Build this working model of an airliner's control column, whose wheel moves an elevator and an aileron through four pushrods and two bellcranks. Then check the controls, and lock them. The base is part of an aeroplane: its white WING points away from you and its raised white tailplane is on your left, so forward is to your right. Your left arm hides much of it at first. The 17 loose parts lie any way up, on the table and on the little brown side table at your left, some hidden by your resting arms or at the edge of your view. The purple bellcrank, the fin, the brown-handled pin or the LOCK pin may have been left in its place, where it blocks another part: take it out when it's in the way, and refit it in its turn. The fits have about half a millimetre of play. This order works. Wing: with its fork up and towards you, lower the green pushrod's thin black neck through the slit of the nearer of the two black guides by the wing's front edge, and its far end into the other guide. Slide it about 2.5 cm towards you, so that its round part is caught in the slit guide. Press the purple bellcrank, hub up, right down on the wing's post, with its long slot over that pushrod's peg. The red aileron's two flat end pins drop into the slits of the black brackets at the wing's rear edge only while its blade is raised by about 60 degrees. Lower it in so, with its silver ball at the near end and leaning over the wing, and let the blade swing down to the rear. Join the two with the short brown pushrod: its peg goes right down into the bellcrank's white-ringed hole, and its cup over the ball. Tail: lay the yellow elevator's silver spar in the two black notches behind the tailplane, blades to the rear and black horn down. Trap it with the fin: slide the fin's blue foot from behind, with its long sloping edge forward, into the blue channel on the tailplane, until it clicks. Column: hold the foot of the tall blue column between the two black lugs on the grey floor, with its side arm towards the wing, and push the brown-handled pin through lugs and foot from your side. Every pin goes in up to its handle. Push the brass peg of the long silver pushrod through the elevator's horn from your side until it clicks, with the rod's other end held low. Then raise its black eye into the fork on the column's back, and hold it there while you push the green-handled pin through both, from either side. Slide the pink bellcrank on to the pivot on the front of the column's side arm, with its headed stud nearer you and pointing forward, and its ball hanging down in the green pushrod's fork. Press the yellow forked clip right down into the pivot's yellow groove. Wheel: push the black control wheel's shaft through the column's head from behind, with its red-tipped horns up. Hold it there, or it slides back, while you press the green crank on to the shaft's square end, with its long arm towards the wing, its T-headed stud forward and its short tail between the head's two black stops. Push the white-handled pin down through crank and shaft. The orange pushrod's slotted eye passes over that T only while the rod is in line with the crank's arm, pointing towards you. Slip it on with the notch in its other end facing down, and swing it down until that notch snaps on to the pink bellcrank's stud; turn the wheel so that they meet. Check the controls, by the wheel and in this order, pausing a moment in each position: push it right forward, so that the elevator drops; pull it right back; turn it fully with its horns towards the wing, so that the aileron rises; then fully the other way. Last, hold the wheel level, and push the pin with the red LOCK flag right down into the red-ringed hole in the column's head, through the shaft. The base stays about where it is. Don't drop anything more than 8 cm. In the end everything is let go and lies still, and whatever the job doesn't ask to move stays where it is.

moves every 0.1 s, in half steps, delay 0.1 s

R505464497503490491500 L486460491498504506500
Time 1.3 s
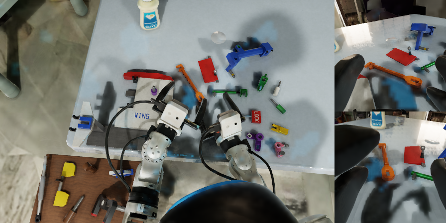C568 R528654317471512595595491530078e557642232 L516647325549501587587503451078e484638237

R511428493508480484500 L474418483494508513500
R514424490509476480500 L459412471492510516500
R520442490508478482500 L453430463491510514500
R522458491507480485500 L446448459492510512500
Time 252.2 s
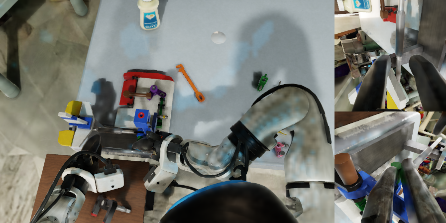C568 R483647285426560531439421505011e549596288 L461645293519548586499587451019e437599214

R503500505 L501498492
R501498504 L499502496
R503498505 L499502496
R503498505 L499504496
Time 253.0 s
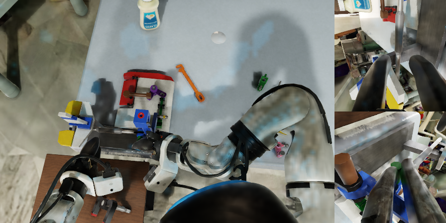C568 R483647285426560531439421505011e549596288 L461644292519548586500587451019e437597213

R503498505
R499502502
R497504501
R497506503
R497506503
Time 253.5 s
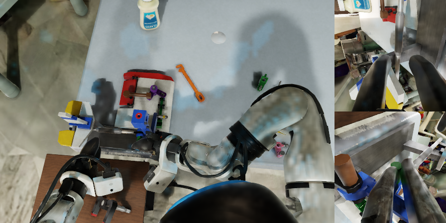C568 R483647285426560531439421505011e548596288 L461644291519548586500587451019e437597213

R497506503
R497506503
R499504502
hold
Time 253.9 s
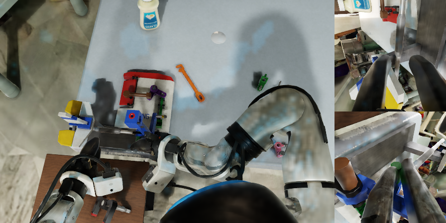C568 R482648285426560531439421505011e548597288 L461644291519548586500587451019e437597213

hold
hold
R501500503500502500514
R501500503500502500508
R500500500500500500505
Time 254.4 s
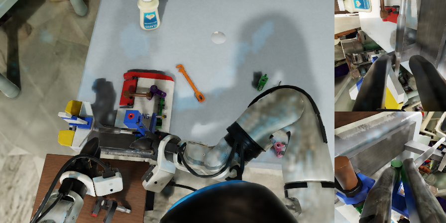C568 R483649286427560533438422505017e548597288 L461644291519548586500587451019e437597213

R494496492
R494498492
R494498492
R501492490
R508488488
R518478483
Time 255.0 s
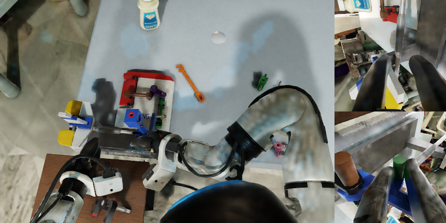C568 R483648287427560533438422506019e548597288 L460644291519548586500587451019e437597213

R526474479
R532472475
R532474473
R520486477
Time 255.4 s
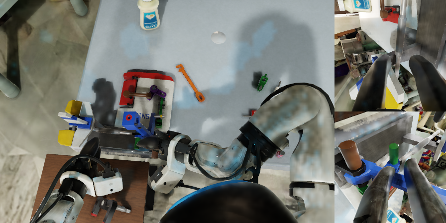C568 R488643285427559534439421505019e552594288 L460644291519548586500587451019e437597213

R510496484
R501502490
R501504492
R500504494
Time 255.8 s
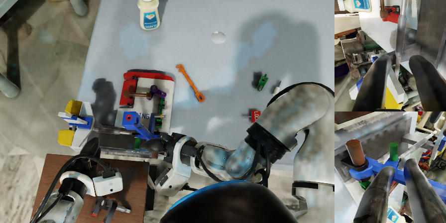C568 R490642284427559533439421505019e554592287 L460644291519548586500587451019e437597213

R501502492
R501502492
R500502494
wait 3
R502498501e507498498
R505488504500496500500e523490495
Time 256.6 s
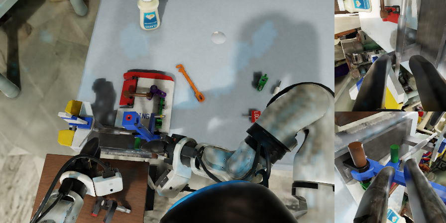C568 R490642283427560533438421505019e555592287 L460644291519548586500587451019e437597213

R511472510502492501500e544480489
R516456514508486503500e561470481
R524454510513480498500e570468473
R532458506518478491500e568470466
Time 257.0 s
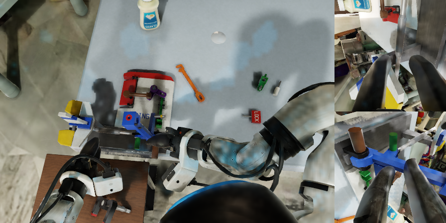C568 R494637286426560531437422501019e563588284 L460644291519548586500587451019e437597213

R537464504522478486500e563474464
R535472503520482486500e551480467
R525484500515486488500e534488475
R511492499508492494500e515496488
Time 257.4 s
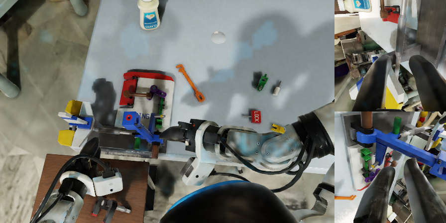C568 R501632287428563530432428488019e572584280 L460644291519548586500587451019e437597213

R503496499
R499496502
hold
R501498504
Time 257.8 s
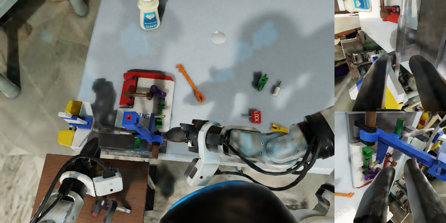C568 R502632287428563530431429484019e574584278 L460644291519548586500587451019e437597213

R501498504
hold
hold
R499500502e503500499
R498496499502496501500e503500497
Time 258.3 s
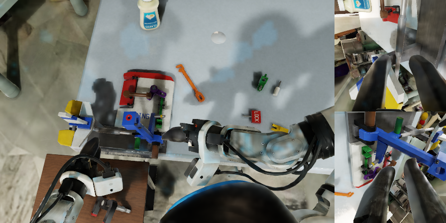C568 R501632287428563530431429484019e574584278 L460644291519548586500587451019e437597213

R494494498505490504500e506502496
R494492494509484505500e511502493
R492490491511480506500e511504491
R493488489513476504500e514504490
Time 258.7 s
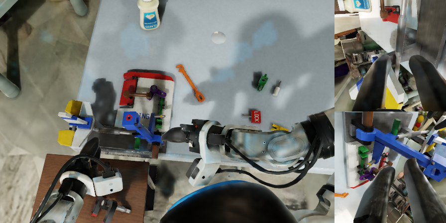C568 R501631286425561527434428478019e575584277 L460644291519548586500587451019e437597213

R496490488516472503500e517504487
R503494486519468500500e518504485
R510500484520464496500e520504484
R518510483522462492500e521504482
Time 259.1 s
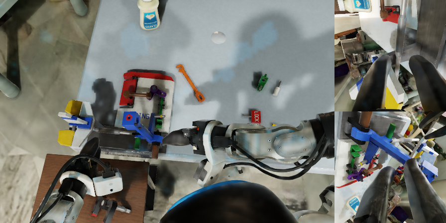C568 R502630285421557520440431461019e578585275 L460644291519548586500587451019e437597213

R529520484522462486500e520502479
R541530484520464477500e520500479
R555540487518466470500e518498477
R571548490516468465500e519498475
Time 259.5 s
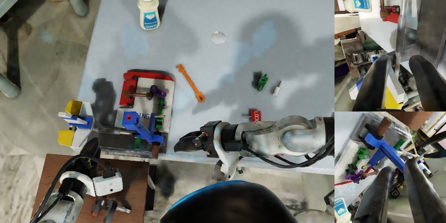C568 R508634283423563510445442440019e582585271 L460644291519548586500587451019e437597213

R584552495513470460500e519496475
R598556497509474454500e517496476
R610554499506478451500e515494475
R620550500501484448500e512492477
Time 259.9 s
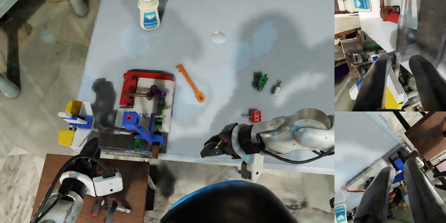C568 R524643282440580504444461427019e585584267 L460644291519548586500587451019e437597213

R628542501500488445500e511492479
R631536500495494446500e509492480
R632526498494498447500e509492480
R624516495491502451500e506492481
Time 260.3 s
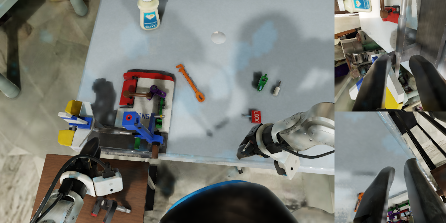C568 R547649283468595501440480422019e587583262 L460644291519548586500587451019e437597213

R615508492492504455500e506492483
R601502490490506461500e504494487
R584498490492508468500e504494489
R565496490494506475500e501494492
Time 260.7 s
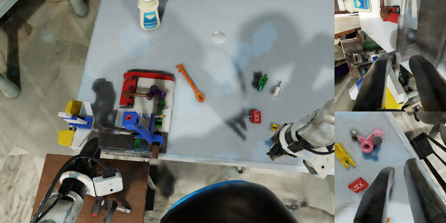C568 R567649282496600497435495424019e588581259 L460644291519548586500587451019e437597213

R541498493497506484500e500496494
R521498494498504493500e501496496
R507500498
R505500497
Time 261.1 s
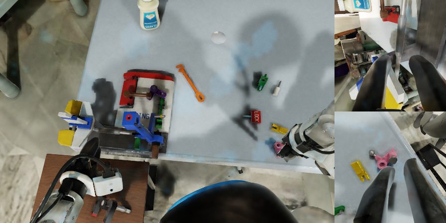C568 R572649281502600496434498425019e589581259 L460644291519548586500587451019e437597213

R503502497
R501502496
R501502496
hold
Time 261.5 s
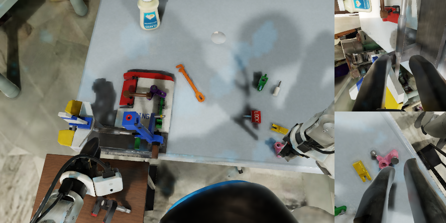C568 R572649281502600496434499425019e589581258 L460644291519548586500587451019e437597213

hold
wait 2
R502506501498500499510
R502512501498500499510
R499514502498500499506
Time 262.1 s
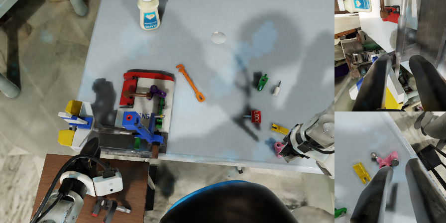C568 R572649281503600495433498426025e589581259 L460644291519548586500587451019e437597213

R499516502
R501516504
R501516503
R501516504
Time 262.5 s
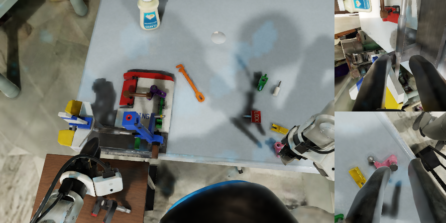C568 R572652280503600493433497426029e588582260 L460644291519548586500587451019e437597213

R499516504
R499516504
R501516504501498498500
R501516503
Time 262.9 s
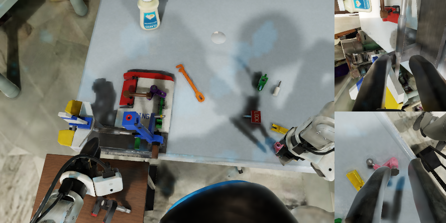C568 R572655281503600493433497426029e588583261 L460644291519548586500587451019e437597213

R501516503
R501516503
R499516504
R499510504
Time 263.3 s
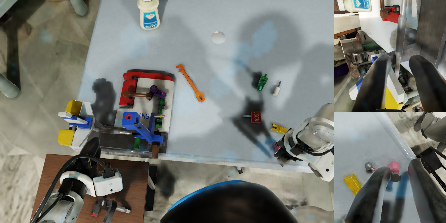C568 R573658281503600493433497426029e588584262 L460644291519548586500587451019e437597213

R499508502
R499508502
R499506502
hold
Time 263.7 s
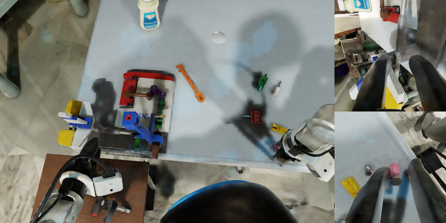C568 R573659281503600493433497426029e588585263 L460644291519548586500587451019e437597213

hold
hold
R499502502500498500471
R500502500500498500471
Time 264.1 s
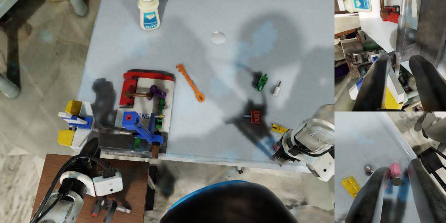C568 R573659281504600494433498426022e588585263 L460644291519548586500587451019e437597213

R500500500500500500485
R498500499500500500491
R499500497500500500491
R498500499500500500491
R500488500
R500476500
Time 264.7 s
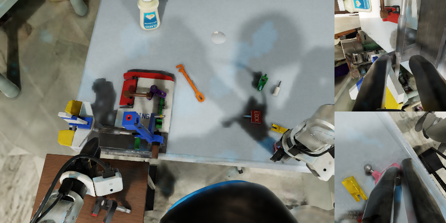C568 R573659281504600494434498425010e588585263 L460644291519548586500587451019e437597213

R499466497
R497464495
R497476495
R497488495
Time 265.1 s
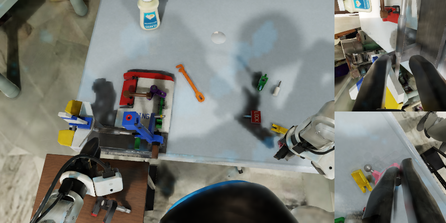C568 R574654282505600495434500425010e588583261 L460644291519548586500587451019e437597213

R497496497
R496496499
R498496499
R498496499
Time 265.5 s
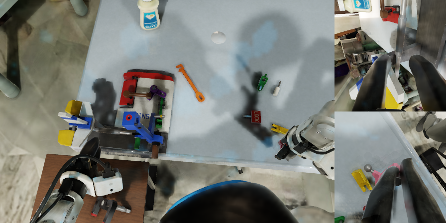C568 R574654281505600495434499425010e588583261 L460644291519548586500587451019e437597213

hold
hold
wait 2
R494500500499504508490
R489500502497506516490
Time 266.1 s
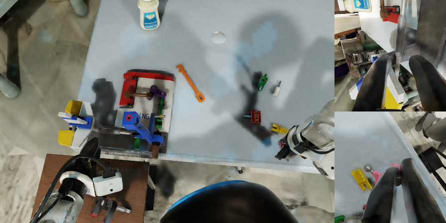C568 R573653281504600494433498425010e588582260 L460644291519548586500587451019e437597213

R465498509496510530490
R448494516495514539490
R423490521493518546490
R408488524491520552490
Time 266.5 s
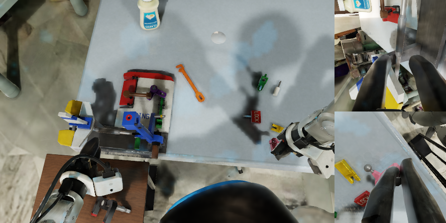C568 R566653282485598491431483430010e588582260 L460644291519548586500587451019e437597213

R390486526492520556490
R387482529492522556490
R382482530491522558490
R380480531490522560490
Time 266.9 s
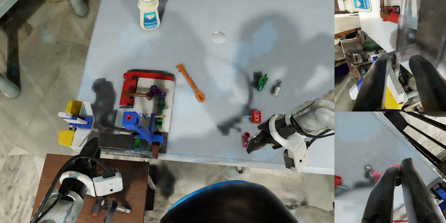C568 R548651286454588489433457439010e587585265 L460644291519548586500587451019e437597213

R377478532490524562490
R374476536490526562490
R375474538491528564490
R377472539490528566490
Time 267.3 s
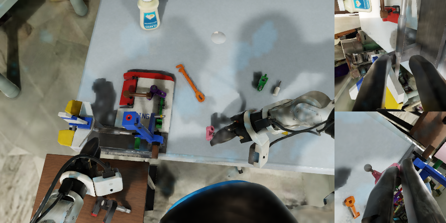C568 R525649289424565491446431452010e583592271 L460644291519548586500587451019e437597213

R397474537493526559490
R416474537495524553490
R445478530499518540490
R464480524500514532490
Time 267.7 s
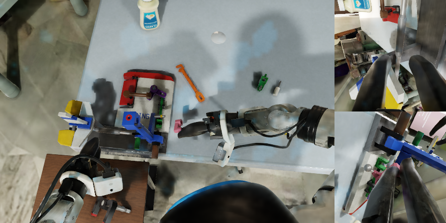C568 R508648293407536499467413463010e579601276 L460644291519548586500587451019e437597213

R482484517501510522490
R488488511499506515490
R494490506501504509490
R492492504500502506490
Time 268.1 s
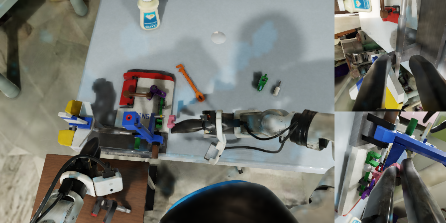C568 R505647295403526504474410465010e577604276 L460644291519548586500587451019e437597213

R495492503
R493490502
R495492503
R495494503
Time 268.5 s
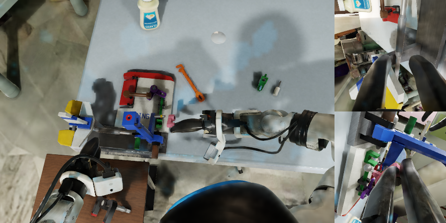C568 R504646295403524505475409465010e577604276 L460644291519548586500587451019e437597213

R496496501
R497496501
hold
hold
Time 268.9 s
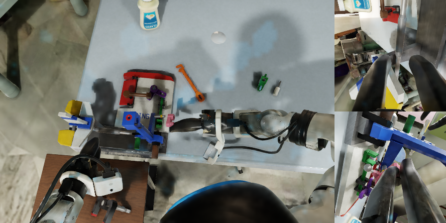C568 R504646296403524505476409465010e577605276 L460644291519548586500587451019e437597213

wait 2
R496500501
R493502502
R492502504
R494504504
R495504503
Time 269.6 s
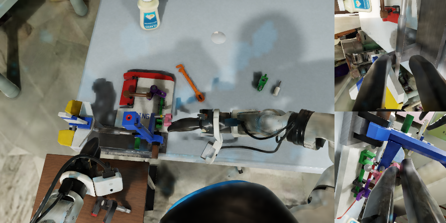C568 R503646296403523505477409465010e576605276 L460644291519548586500587451019e437597213

R495504503
R497504503
R496504505
R494504504
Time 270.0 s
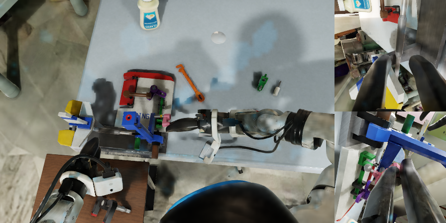C568 R502646296403523505477409465010e576605277 L460644291519548586500587451019e437597213

R491504503
R489504501
R487504500
R487504500
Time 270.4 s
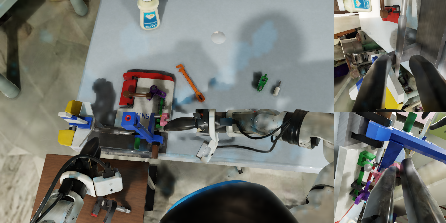C568 R500646296403523505477409465010e575606277 L460644291519548586500587451019e437597213

R487504500
R488504498
R488504498
R488502498
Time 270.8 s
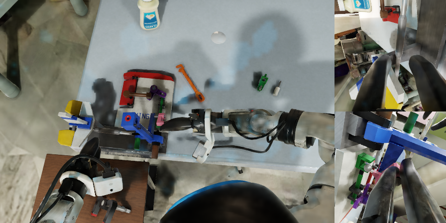C568 R498647296403523506476409465010e574607278 L460644291519548586500587451019e437597213

R488502498
R486502497
R486504497
R490502499
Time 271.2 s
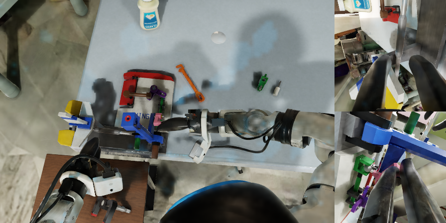C568 R496647297403523506476409465010e572608278 L460644291519548586500587451019e437597213

R494500498
R497500497
R497500497
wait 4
R499500497500498500514
R499500497500498500508
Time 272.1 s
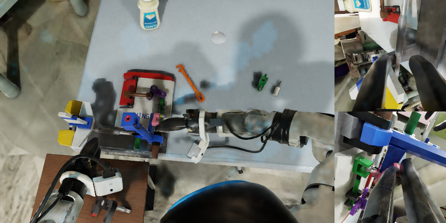C568 R495648297403524506476409465011e572608279 L460644291519548586500587451019e437597213

R501500498500500500505
R503500503
R503500503
R503502503
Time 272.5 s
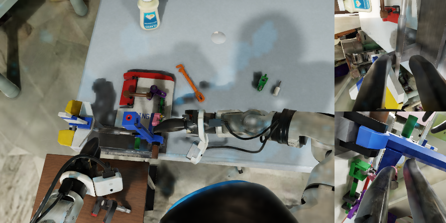C568 R495647296403523505477409465018e572609279 L460644291519548586500587451019e437597213

R503502503
R510500501
R519498500
R527492496
